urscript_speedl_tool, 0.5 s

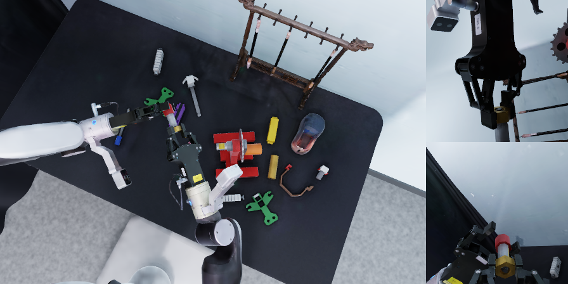R -85 723 203, -34 -18 92, 73 57 38, 23. L -113 712 259, 96 -17 24, 10 96 26, 48. Camera 1029, 0 97 24, 100 0 0

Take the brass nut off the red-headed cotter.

speedl(in_tool([0.000, 0.001, 0.000, 0.02, -0.02, 1.13]), a=5) # right
rq_move(255) # right
speedl(in_tool([0.000, 0.000, 0.000, 0.00, 0.00, 0.00]), a=5) # left
rq_move(76) # left
